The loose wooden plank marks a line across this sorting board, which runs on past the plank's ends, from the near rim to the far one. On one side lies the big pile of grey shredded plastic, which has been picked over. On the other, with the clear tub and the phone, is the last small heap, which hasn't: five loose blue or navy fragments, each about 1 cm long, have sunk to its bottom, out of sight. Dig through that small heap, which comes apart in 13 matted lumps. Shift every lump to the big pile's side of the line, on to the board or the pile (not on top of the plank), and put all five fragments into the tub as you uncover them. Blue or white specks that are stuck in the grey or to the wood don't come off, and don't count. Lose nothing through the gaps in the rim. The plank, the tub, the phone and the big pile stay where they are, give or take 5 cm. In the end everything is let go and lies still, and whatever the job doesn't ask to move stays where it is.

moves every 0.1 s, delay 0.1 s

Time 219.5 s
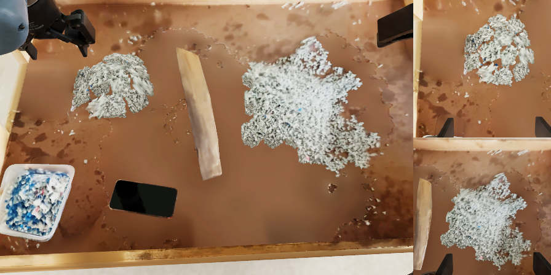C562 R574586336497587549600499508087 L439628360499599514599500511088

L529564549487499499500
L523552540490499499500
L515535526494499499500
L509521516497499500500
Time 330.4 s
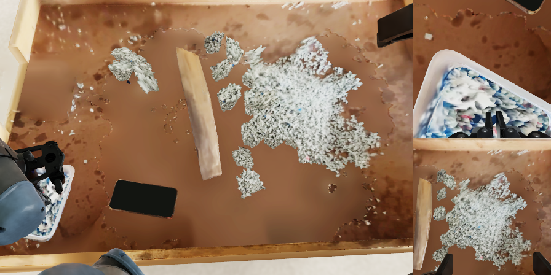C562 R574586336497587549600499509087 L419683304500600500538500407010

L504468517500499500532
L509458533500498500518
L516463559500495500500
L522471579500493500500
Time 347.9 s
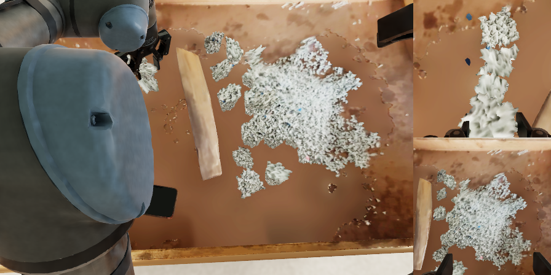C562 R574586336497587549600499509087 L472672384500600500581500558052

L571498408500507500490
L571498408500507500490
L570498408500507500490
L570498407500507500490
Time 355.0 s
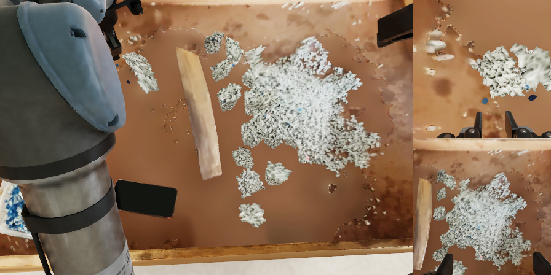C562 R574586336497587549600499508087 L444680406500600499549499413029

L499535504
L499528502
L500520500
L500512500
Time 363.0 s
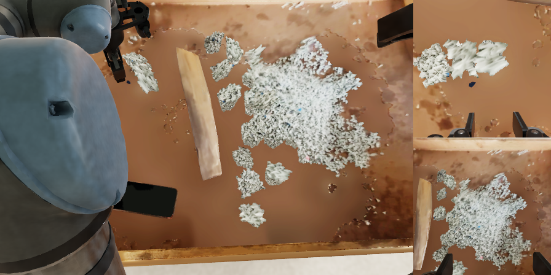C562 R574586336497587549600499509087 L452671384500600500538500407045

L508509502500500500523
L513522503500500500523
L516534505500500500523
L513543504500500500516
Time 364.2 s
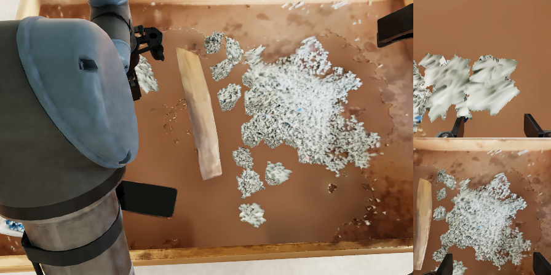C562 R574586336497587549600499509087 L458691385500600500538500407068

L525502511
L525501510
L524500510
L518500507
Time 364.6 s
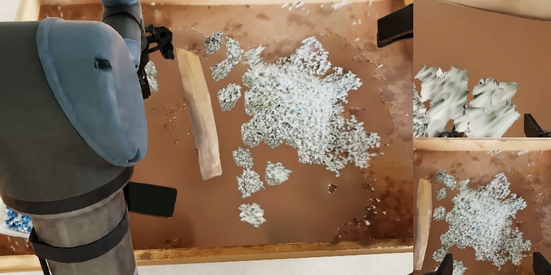C562 R574586336497587549600499508087 L463692388500600500538500407068

L512500505
L507500503
L503500502
hold
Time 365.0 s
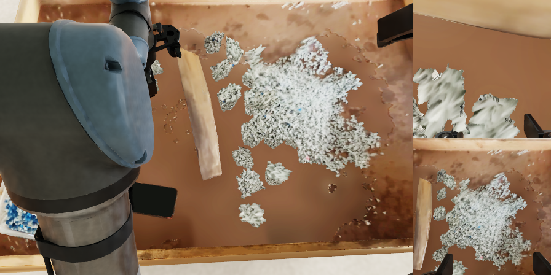C562 R574586336497587549600499508087 L467692389500600500538500407068

hold
hold
hold
L500500500500500500460
L500500500500500500460
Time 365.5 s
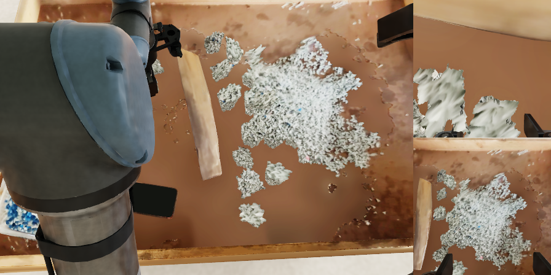C562 R574586336497587549600499508087 L467692390500600500538500407068

L500501500500500500460
hold
L500501499500500500460
L500501500500500500460
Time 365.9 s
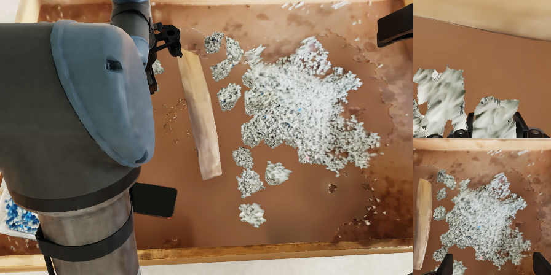C562 R574586336497587549600499508087 L467692389500600500538500407042

L500501500500500500463
L500501499500500500463
L500493499500500500463
L500486499
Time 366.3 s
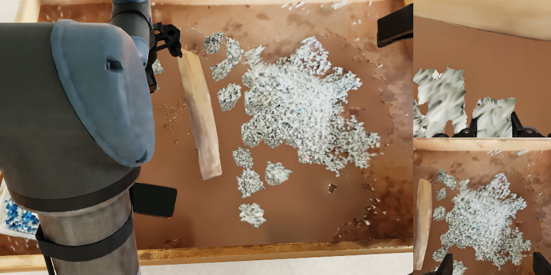C562 R574586336497587549600499508087 L467692390500600500538500407038

L500469499
L500452500
L506433501500493500490
L513419500500485500490
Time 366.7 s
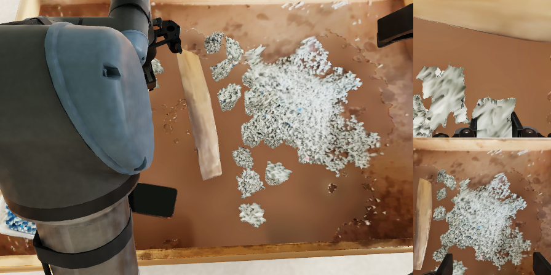C562 R574586336497587549600499508087 L467687389500600499538500407037

L538426498500472500490
L560437495501462500490
L581453493501452500490
L594466492501445500490
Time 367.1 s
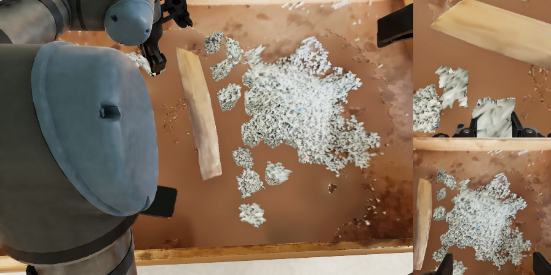C562 R574586336497587549600499508087 L475670389500600499555499417037

L601474491501439500490
L605478491500436500490
L606482490500434500490
L607484490500434500490
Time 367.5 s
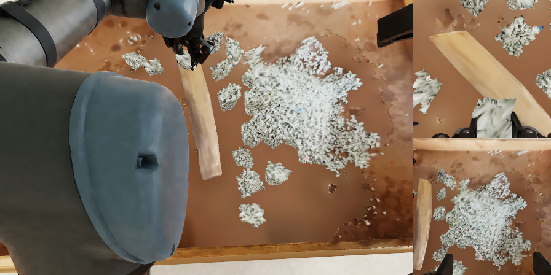C562 R574586336497587549600499508087 L498663387500600500588500453037

L608484490500437500490
L608484490500440500490
L602499490500447500490
L595514490500454500490
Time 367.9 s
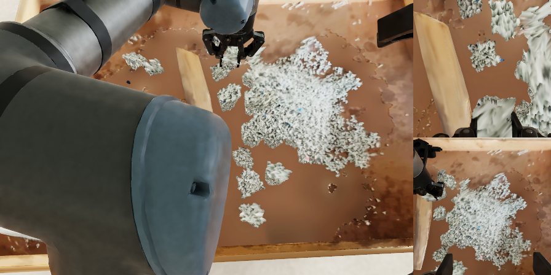C562 R574586336497587549600499508087 L524660385500600500600500504037

L570531492500468500490
L547544495500480500490
L527542497500489500490
L514538499500495499490
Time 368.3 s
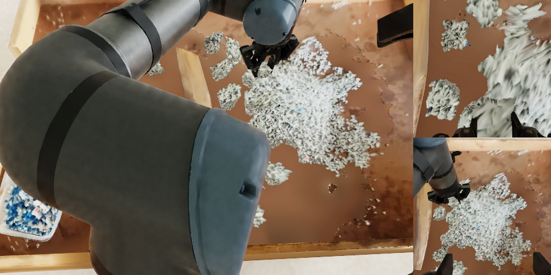C562 R574586336497587549600499508087 L542666383500600500594501534037

L507526499
L504516499
L502509500
L501504500
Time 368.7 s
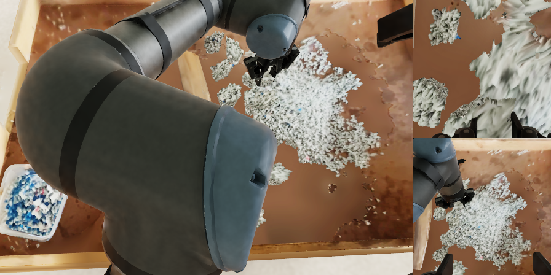C562 R574586336497587549600499508087 L544673383500600500593500537037

hold
hold
hold
hold
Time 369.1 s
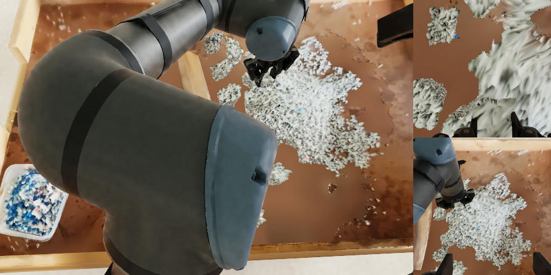C562 R574586336497587549600499508087 L545674383500600500593500537037

L500498500500500501518
L500498500500500501518
L500490500500500501518
L500482500500500500518
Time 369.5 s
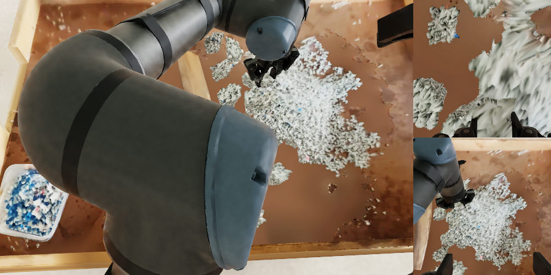C562 R574586336497587549600499508087 L545674383500600500593500537037

L498462500500500500518
L495443501501500500505
L471445503501505500500
L446453505501511500500
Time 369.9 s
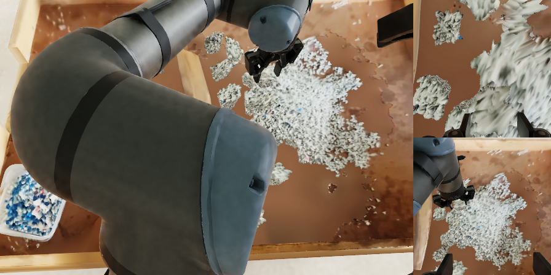C562 R574586336497587549600499508087 L544667383500600499593501537055

L423473506501520500500
L407491506500528500500
L398504507500535500500
L393511508500540500500
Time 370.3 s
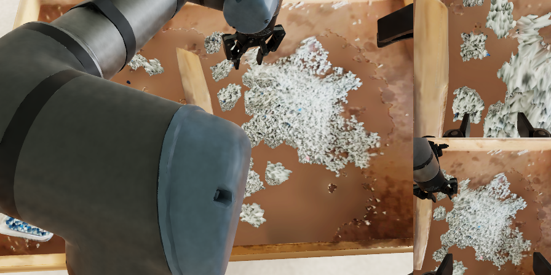C562 R574586336497587549600499508087 L528659384500600500597500523055

L391515508500544500500
L390517507500546500500
L390518507500548500500
L390518507500548499500
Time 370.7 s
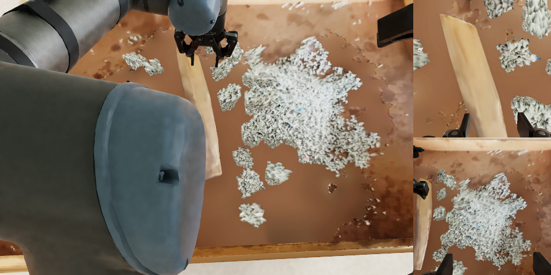C562 R574586336497587549600499508087 L502662386500600499599500488055

L390518507500546499500
L390518507500545499500
L396517507501539500500
L401516506501534500500
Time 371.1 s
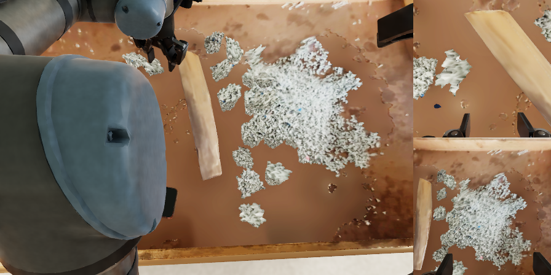C562 R574586336497587549600499508087 L476667388500600499587500451055

L419513505501526500500
L435510504501519500500
L456506502500512500500
L473504501500507500500
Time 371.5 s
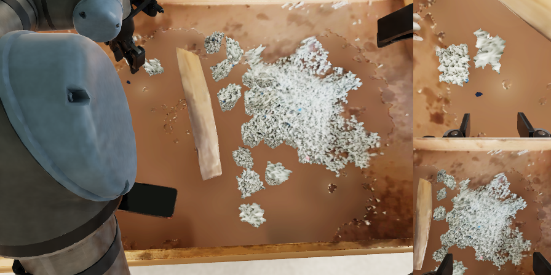C562 R574586336497587549600499508087 L455670390500600500573500432055

L486503500500503500500
L493502500
L497501500
L498501500
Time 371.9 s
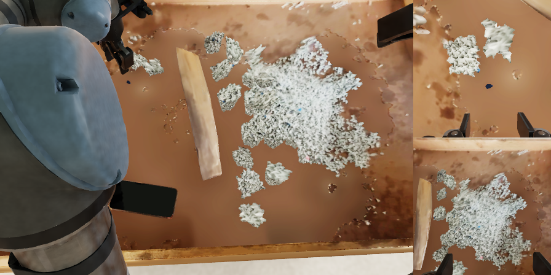C562 R574586336497587549600499508087 L451671390500600500570500429055

hold
hold
hold
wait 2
L503505503500500500474
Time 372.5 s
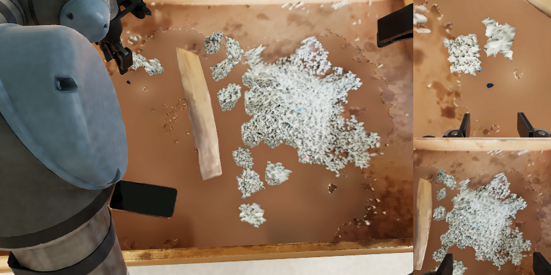C562 R574586336497587549600499508087 L450671390500600500570500429055

L506509506500500500473
L509522510500500500473
L511533512
L509543510500500500481
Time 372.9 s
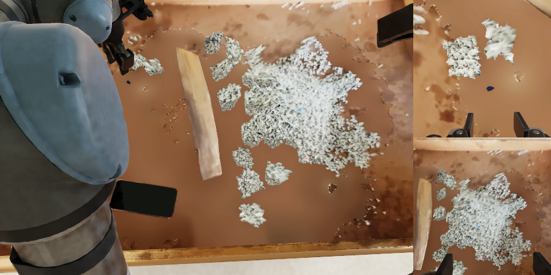C562 R574586336497587549600499508087 L451674391500600500570500429040

L507549507500500500495
L504544504
L503539502
L502530501
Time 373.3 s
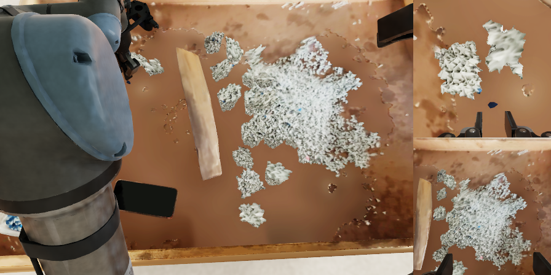C562 R574586336497587549600499508087 L453684393500600500570500429028

L501524500
L501516500
L501510500
L501505500
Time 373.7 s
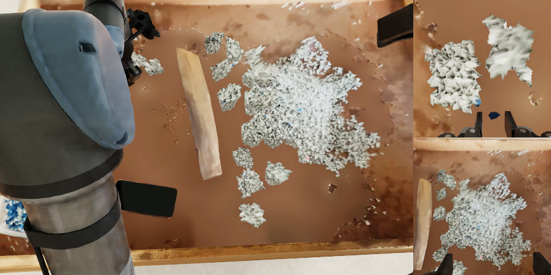C562 R574586336497587549600499508087 L453690393500600500570500429028

L501503500
hold
hold
L500501500500500500472
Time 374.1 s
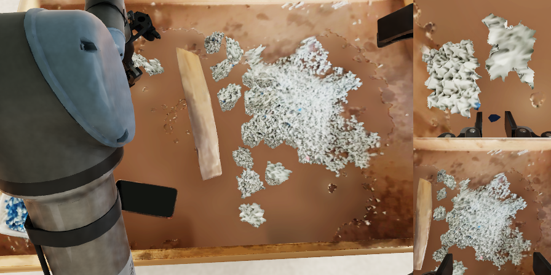C562 R574586336497587549600499508087 L453692393500600500570500429028

L500501500500499500472
L500501500500499500472
hold
L500500500500500500480
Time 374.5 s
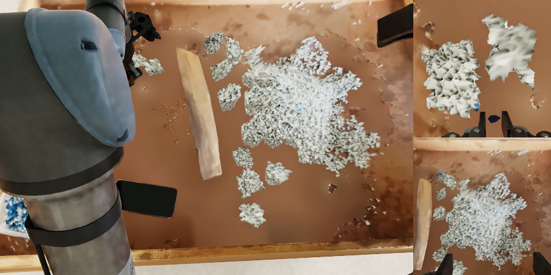C562 R574586336497587549600499508087 L453692393500600500571500429017

L500497499500500500488
L500497499500500500488
L500497499500500500488
L500497499
L500497500
L500498500
hold
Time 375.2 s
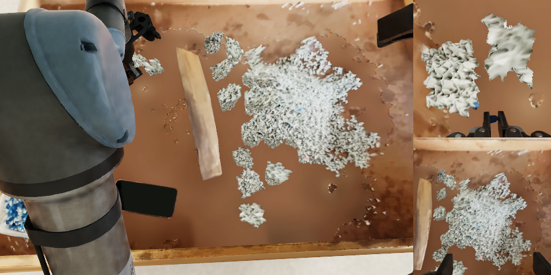C562 R574586336497587549600499508087 L453691393500600500571500429012

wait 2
L500492500
L500484500
L500464499
L499446498
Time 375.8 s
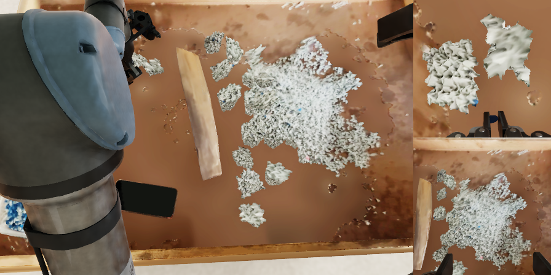C562 R574586336497587549600499508087 L453690392500600500571500429012

L490442476
L481444455
L471459432
L465474415
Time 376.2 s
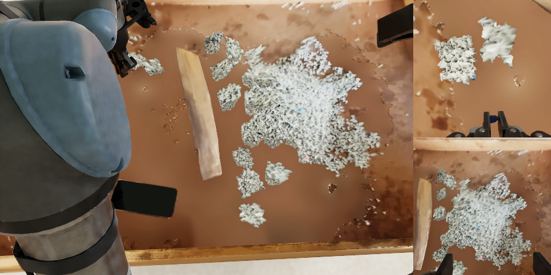C562 R574586336497587549600499508087 L451676388500600500571500429012

L461485405
L460492400
L459496397
L459498395
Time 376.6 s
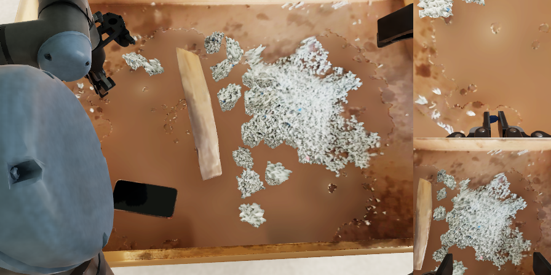C562 R574586336497587549600499508087 L442671366500600500571500429012

L458499395
L459500395
L459500395
L459500395
